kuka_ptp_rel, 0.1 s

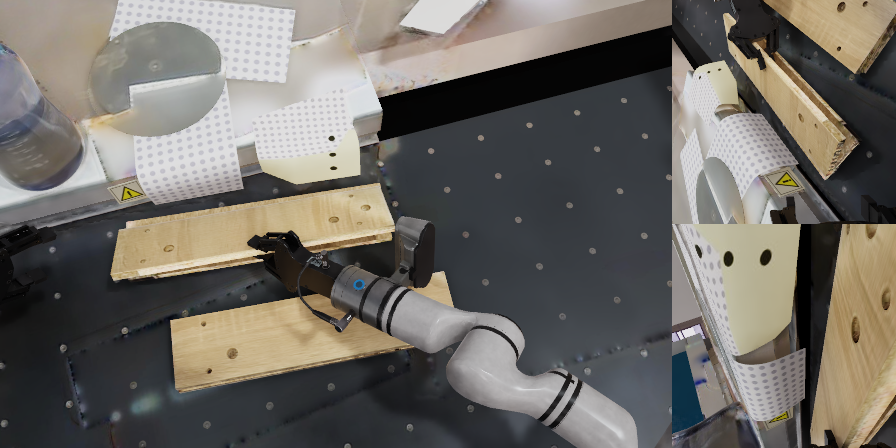R joints 13 120 -119 -86 -142 -17 270, 445 44 63, 69 65 -32, -45 4 -89, 12. L joints -35 -71 88 43 74 80 -13, 475 293 141, 44 -62 -65, -37 53 -76, 61. Camera 155 21 781, 38 -11 -92, -28 -96 0

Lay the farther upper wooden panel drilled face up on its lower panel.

R: PTP_REL {A1 1.50, A2 -1.02, A3 -0.14, A4 1.54, A5 1.58, A6 1.23, A7 0.18}
R: GRIP(0.0)
L: PTP_REL {A1 0.06, A2 0.00, A3 -0.01, A4 0.10, A5 -0.01, A6 0.00, A7 0.00}
L: GRIP(61.5)
